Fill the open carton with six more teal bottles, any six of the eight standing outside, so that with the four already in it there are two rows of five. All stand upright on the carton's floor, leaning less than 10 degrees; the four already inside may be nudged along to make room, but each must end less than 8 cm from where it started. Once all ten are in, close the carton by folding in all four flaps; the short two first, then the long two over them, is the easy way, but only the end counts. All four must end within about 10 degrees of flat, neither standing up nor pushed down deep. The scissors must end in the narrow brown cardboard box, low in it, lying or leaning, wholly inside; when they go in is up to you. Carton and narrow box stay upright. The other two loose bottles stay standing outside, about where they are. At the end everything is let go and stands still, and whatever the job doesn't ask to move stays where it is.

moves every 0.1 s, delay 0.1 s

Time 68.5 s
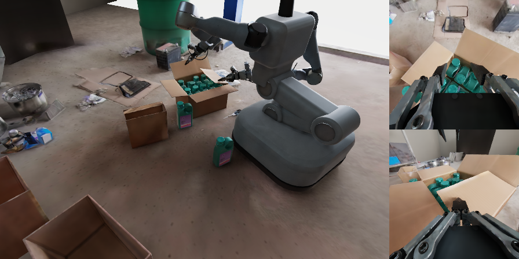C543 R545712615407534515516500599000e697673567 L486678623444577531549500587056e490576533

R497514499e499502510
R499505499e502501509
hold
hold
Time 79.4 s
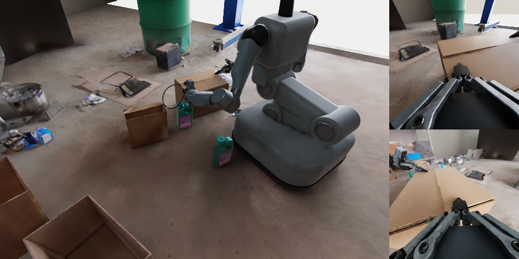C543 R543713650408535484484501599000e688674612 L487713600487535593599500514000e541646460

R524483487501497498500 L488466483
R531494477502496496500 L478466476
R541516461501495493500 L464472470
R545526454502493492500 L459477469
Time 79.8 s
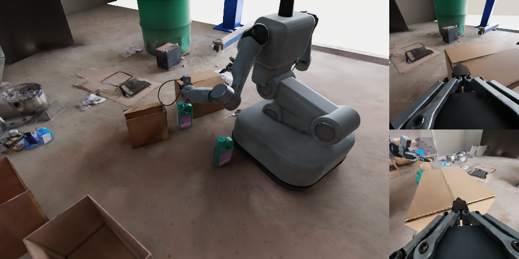C543 R555711642411541480478500598000e698669610 L479699592487534593599500514000e540638455

R547532450502493491540 L462485473499499501540
R546531450502493491540 L470489479500499501540e498495498
R546532448502492492540 L486495489500500500540e501500500
R546532449502493492539e529483481 L493499496500499500533
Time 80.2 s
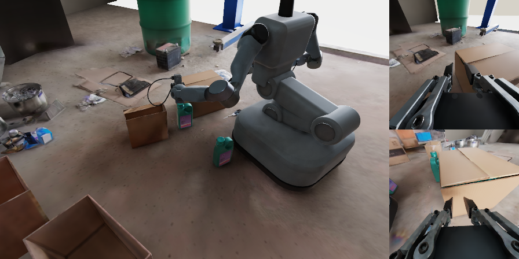C543 R574725623419553473468500595040e713663604 L467694583486534593599501514039e538634453

R545535450502493492527e525484480 L500500500500500499520
R544536453502493492514 L500500500500500499510
R537545462502495493500
R530552467501496495500
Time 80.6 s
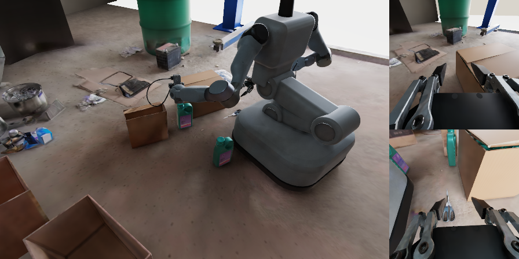C543 R591741605429563469460499591066e720658598 L467694583486535593599500514059e538634453

R513556478500498497500
R499556488
R490544496
R491536498
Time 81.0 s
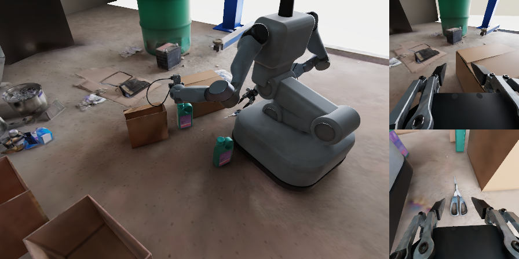C543 R593762599431564467458501591066e716663595 L467694583487535593599500514059e538634453

R494518499
R499506500
R499500502
R499500502
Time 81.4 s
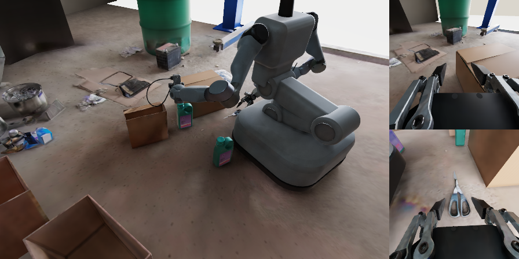C543 R591766598431564467458501591066e710667594 L467694583487535593599500514059e536633454

R499499502
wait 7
R494509499500502500500 L504497500498507500500
R489517498500503500500 L508494500496514499500
R488520494 L509489498494522498500
R489519494 L513488497492529497500
R494511496500501499460 L511487497490531498500
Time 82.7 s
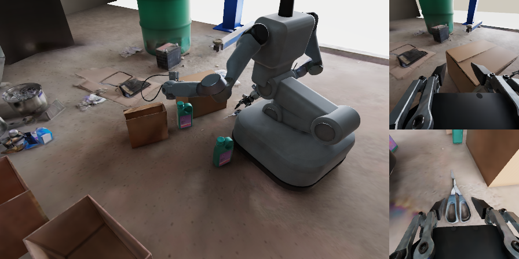C543 R586773598430564469460500592066e707669592 L475690584519542589598495482059e524626459

R499505497499500499460 L512488496489532498500
R501502498499500499460 L516489493489532499479
R502502499500500499460 L517489492490531500479
R502502499500500500460 L531492489492528502486
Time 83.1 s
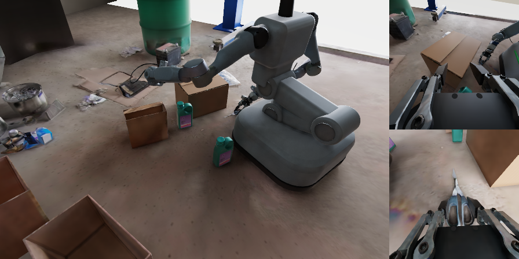C543 R585773597430564469461501592045e705670592 L484686579558554561578486439042e507616472

R502502499500500500460 L541494486494525504500
R502503498500500499460 L553505472495519505500
R503504498500500499460 L558513467498512506500
R503504499500500499460 L562519463499506505500
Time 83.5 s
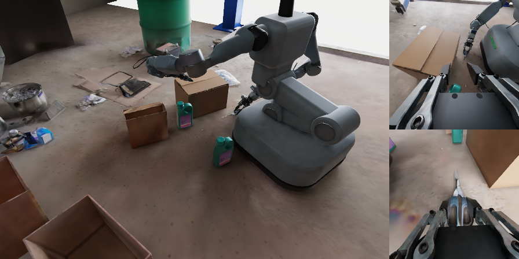C543 R585773597429564469460500592040e705670592 L501686572565562544562490422039e503602475

R503504499500500499461 L562519463501503504500
R503504499 L550517467
R504505499 L539512475499501499500
R506506496499500498478 L520506488
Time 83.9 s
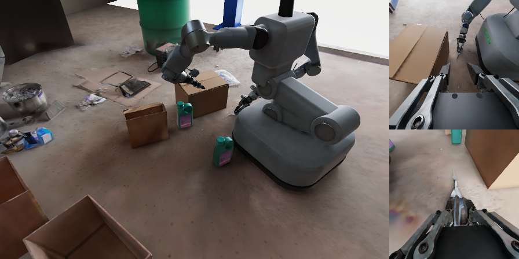C543 R585773598429564470461499592003e705671592 L519692562563564545561495421039e504579474

R505504495 L510503493
R504504495 L503501498
R504504495 L502501498
R504504495 L502501498
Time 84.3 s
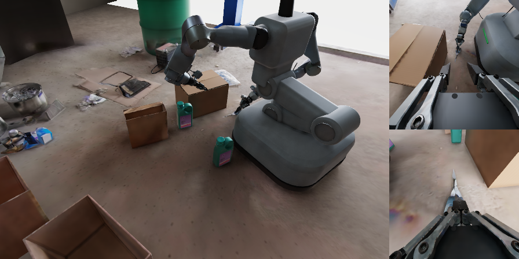C543 R585773598429564470461500592000e705671592 L521692560563564544561494421039e504576475

R503503496 L502501498
R503502496 L502502498
R502501497 L502501499
R501501498
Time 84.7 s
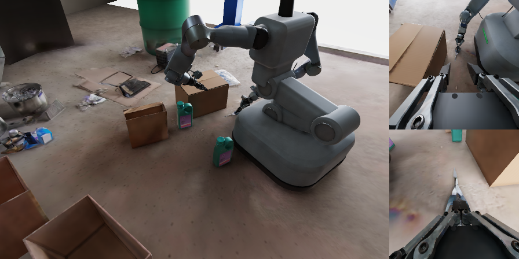C543 R586774597430564470461501592000e705670592 L521692560563564544561494421039e504576475

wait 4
R503494500
R505487501
R506483503
R505483505
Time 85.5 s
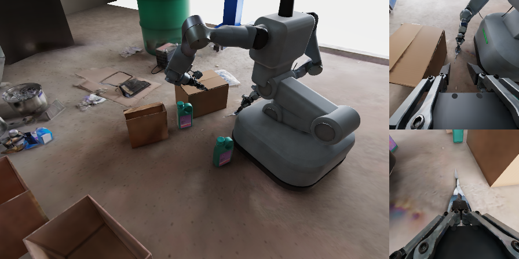C543 R587770597430565469461501592000e707669592 L521692560563564544561494421039e504576475

R503490503500500500540
R501496502500500500540
R500499502500501500540
R501499502500501500540
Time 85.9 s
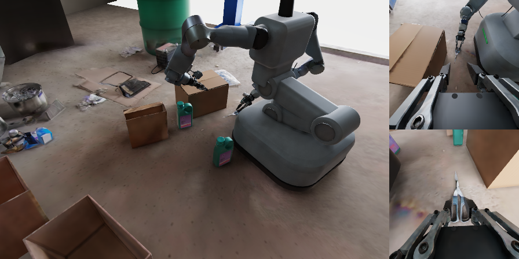C543 R588768597430565469460501592040e709668593 L521692560563564544561494421039e504576475

R500499502500500500527
R500499503500500500515
R500499504
R500499504
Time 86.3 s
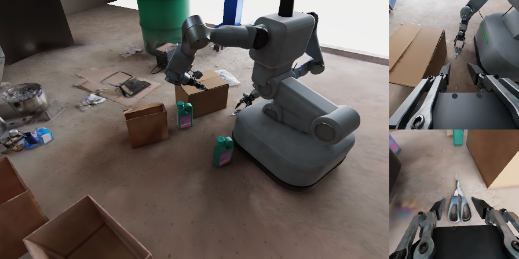C543 R588768597430565469460502592068e709668592 L521692560563564544561494421039e504576475

R500499504
R499499504
R499499503
hold
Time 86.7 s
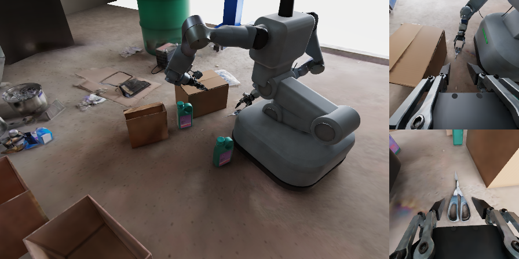C543 R588768598430565469461502592068e709668592 L521692560563564544561494421039e504576475

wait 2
R497506500501503501500
R495513500501505501500
R496518495499505500500
R497519495499505499500
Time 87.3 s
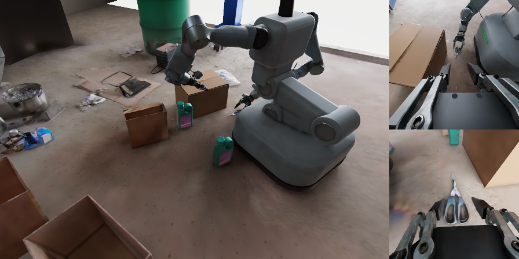C543 R586771599428564474466501594068e708669591 L521692560563564544561494421039e504576475

R498511496
R500504496
R501502497500500500460
R501502497500500500460
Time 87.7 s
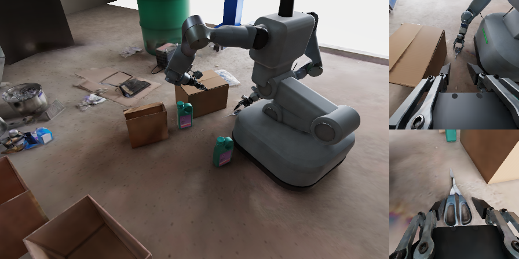C543 R586774598428565475468501595057e706670589 L521692560563564544561494421039e504576475

R501501497500500500460
R501501497500500500460
R501501497500500500460
R501501497500499500460
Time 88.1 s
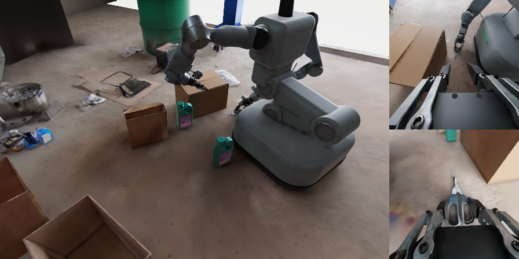C543 R586774598428565476469501595049e707670589 L521692560563564544561494421039e504576475

R501501497
R500501497
R500501498
R501501498
R501501498
R500501498
R500501498
R501501498
R501501498
R500501498
R500501498
R501501498
R501501498
R500501498
R500501498
R501501498
R501501498
R500501498
R500501498
R501501498
R501501498
R500501498
R500501498
R501501498
R501501498
R499489497
R497476496499499500490
R486457492497498504490
R477446491496497506490
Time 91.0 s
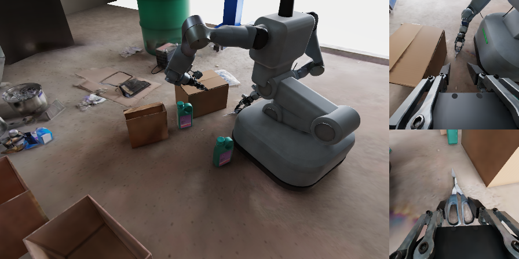C543 R584765596428563473467502594049e708669590 L521692560563564544561494421039e504576475

R469443487494495508490
R464444485494493509490
R461446486494493509490
R458444484494493510490
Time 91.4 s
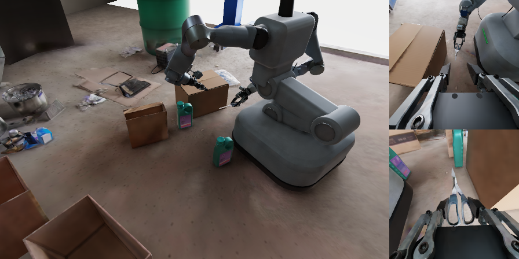C543 R572744590424552461458507591049e707669592 L521692560563564544561494421039e504576475

R459445483494493510490
R460445483494492510490e474514502
R462448484494492509490e472514502
R463450487495494509490
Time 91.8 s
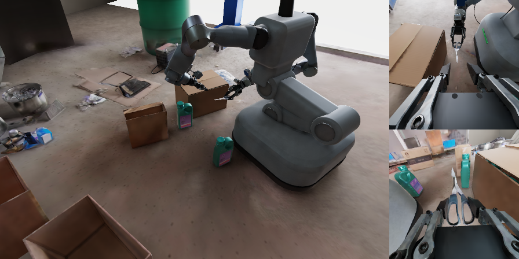C543 R556723583424538448448510585049e698674594 L521692560563564544561494421039e504576475

R472462491497495507490
R480472491497496505490
R490486496498498503490
R496495498
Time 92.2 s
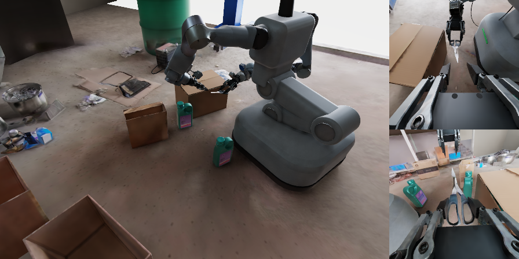C543 R548711580424530443443509581049e691677595 L521692560563564544561494421039e504576475

hold
R499499499
R499498499
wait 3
L509510506500498501500
L517519512500497501500
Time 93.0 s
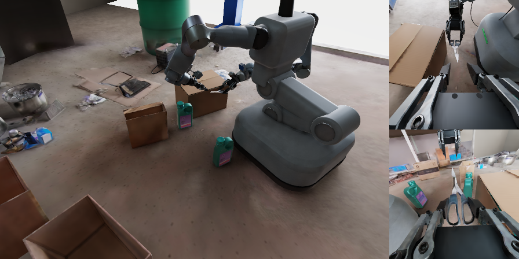C543 R548711580424530443442509581049e690677595 L521694561561565545562495422039e504578475

L526521513500498499500
L524521514
L521518515
L518516515
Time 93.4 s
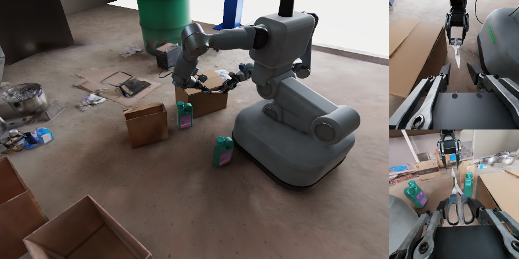C543 R548711580424530443442509581049e690677595 L530703566561565546563494423039e503585474

L510508509501499500461
L504501504501499500461
L500500500500500500473
L500500499500500500488
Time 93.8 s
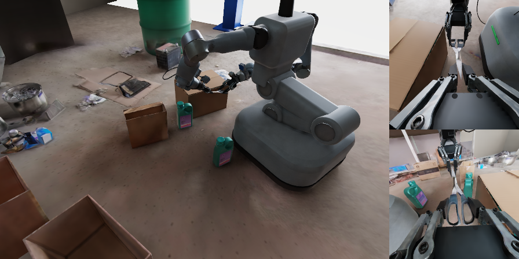C543 R548711580424530443442509581049e690677595 L533705569561564547564495423012e503589473

L500500499500500500488
L500500500500500500488
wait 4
R500501500500500500524
R500501500500500500524
R500501500500500500521
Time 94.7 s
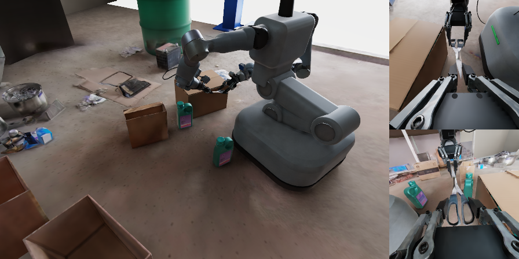C543 R547711580424530443442509581066e690677595 L533705568560565547564495423012e503589473

R500501500500500499507
hold
hold
hold
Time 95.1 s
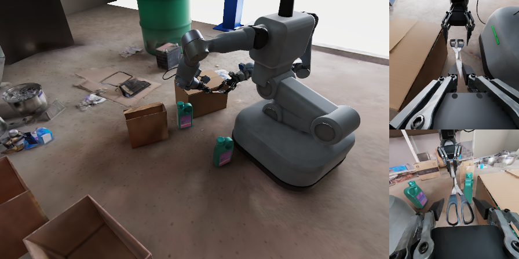C543 R547711580424530443442509581072e691677596 L533705568561564547564495423012e503589473

hold
R511495507
R522489515
R531486524 L490491493499499500490
R535483526 L480483486499498501490
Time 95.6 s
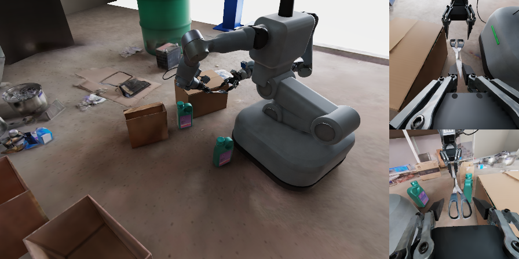C543 R555707585424530442442509581072e696674598 L532703568561564547564495424012e503583475

R531485524 L461475477496491505490
R526488520 L449470472492485508490
R515494510 L444469468488482509490
R506499504 L444469470487479510490
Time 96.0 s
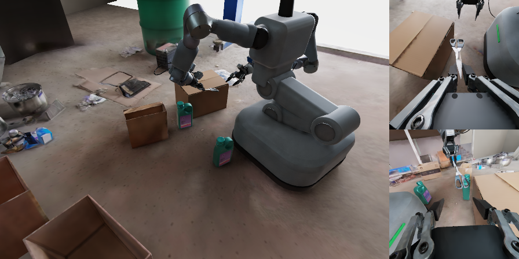C543 R564702593424530443442509581072e704670600 L512691558545574550578495438012e508560480

L442470470486478510490
L442470471486478508490e530455511
L440473471485478507490e525466510
L436474470485477507490
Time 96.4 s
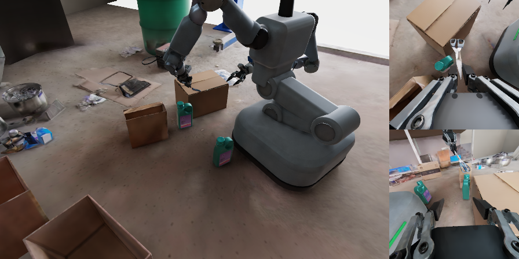C543 R565702593424530443442509581072e705669600 L487680545520588543595494468012e517540487

L434477469484477506490
L433481469483478505490
L432486469483478503490
L430489468484478502490
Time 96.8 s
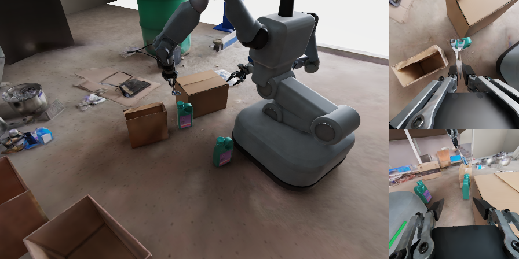C543 R565702593424530443442509581072e705669600 L461673532504597524600495503012e518535494

L431493468484479501490
L432496468484480500490
L446498476488485500490e474523517
L458498483492489501490e480520512
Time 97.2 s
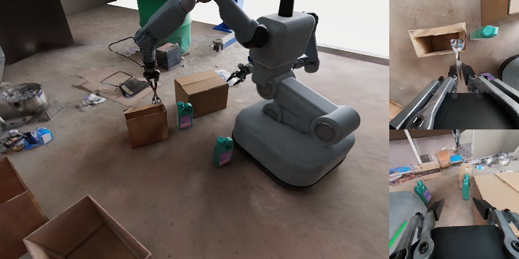C543 R565702593424530443442509581072e705669600 L437672519501600503595498531012e510540503

L478498492496494501490
L491498498
hold
L498499500
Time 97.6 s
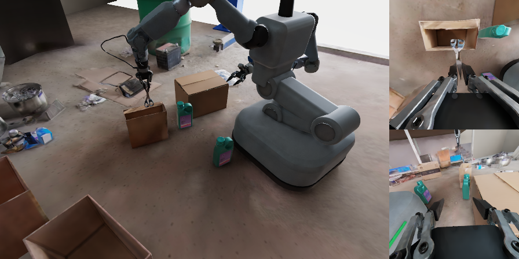C543 R565702593424530443442509581073e705669600 L431672517501600499593500536012e505545506

L498499500
L498499500
L498498500
L498498500
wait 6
L499513502
L498526504
L501544507
L499553509
L500557510
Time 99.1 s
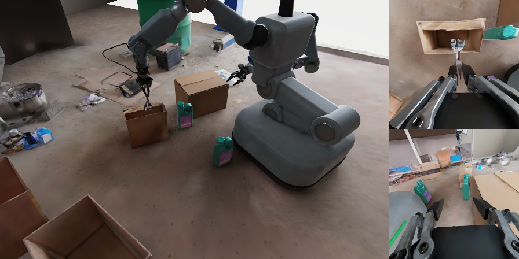C543 R565702593424530443442509581073e705669600 L430687519500600499593501536012e500553506

L499557510
L498557510
L498557509
L498556508
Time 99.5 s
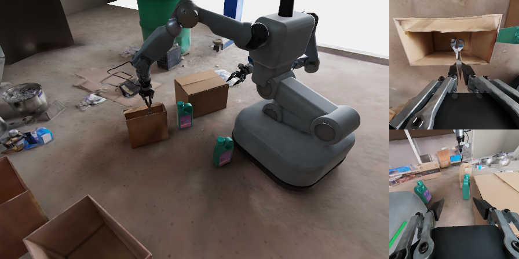C543 R565702593424530443442509581073e705669600 L429709523500600499593500536012e493569509

L498556508
L498546505
L499535503
L497526503
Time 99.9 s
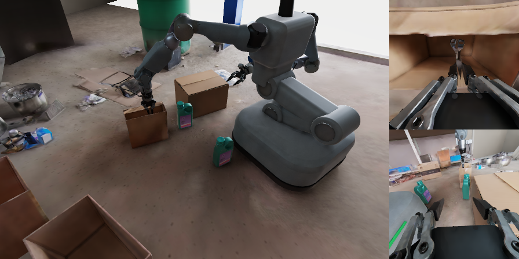C543 R565702593424530443442509581073e705669600 L428728526500600500593500536012e489584515

L499523503
L499521502
L499520502
L499511500
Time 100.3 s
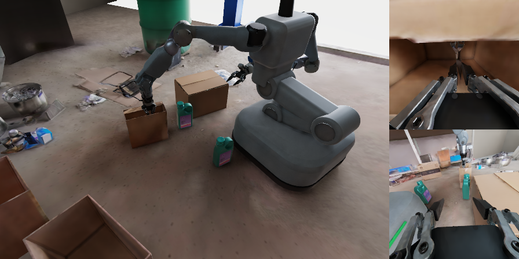C543 R565702593424530443442509581073e705669600 L427736528500600499593500536012e488591519

L501504499
hold
hold
hold
L501501501501501499528
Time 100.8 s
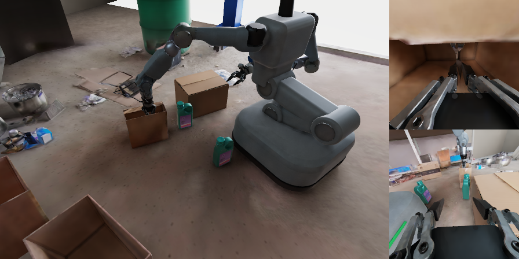C543 R565702593424530443442509581073e705669600 L427737528500600499593500536012e488593520

L501501500501500499528
L500500498500500500523
L500500499500500500507
hold
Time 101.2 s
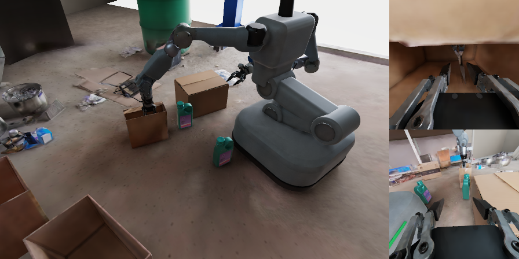C543 R565702593424530443442509581073e705669600 L427737528501600500593499536039e488593520

hold
hold
L502485496
L503471494
L502458494
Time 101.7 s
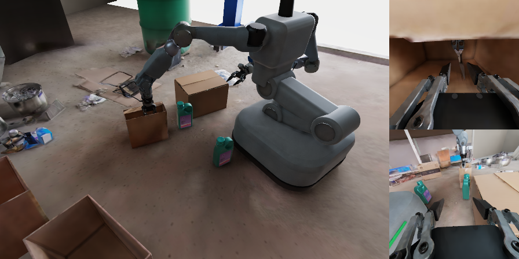C543 R565702593424530443442509581073e705669600 L427732526501600500594499535039e488587517

L504453494
L505447493
L506443492
L505452494500500500540e514465479
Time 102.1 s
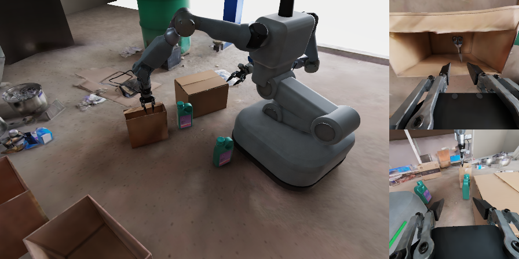C543 R565702593424530443442509581073e705669600 L428711523501600500593499535039e492572509

L504463495500500500540e512473487
L504481499501500500529
L502494499500500500511
L503500500
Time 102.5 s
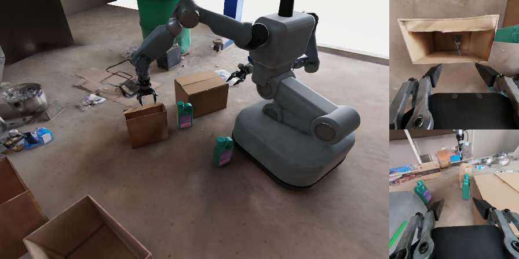C543 R565702593424530443442509581073e705669600 L429701522500600500594500535078e495564505

hold
hold
hold
hold
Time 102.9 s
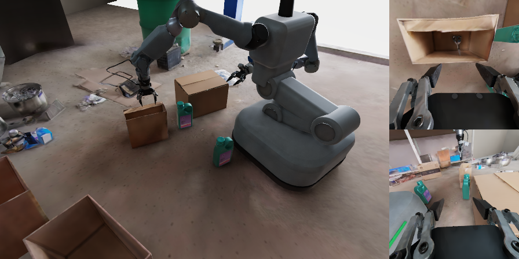C543 R565702593424530443442509581073e705669600 L429701522500600500594500535079e495564505

hold
hold
hold
hold
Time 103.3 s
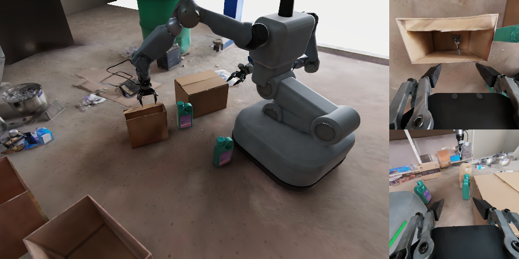C543 R565702593424530443442509581073e705669600 L429701522501600500594500535079e495564505

hold
hold
hold
hold
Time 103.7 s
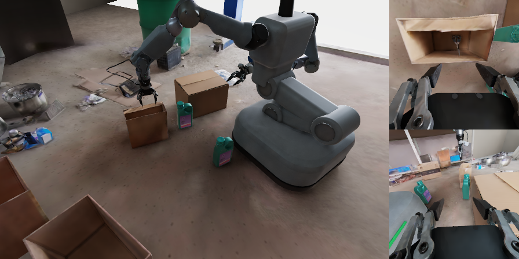C543 R565702593424530443442509581073e705669600 L429701522501600500594500535079e495564505

done
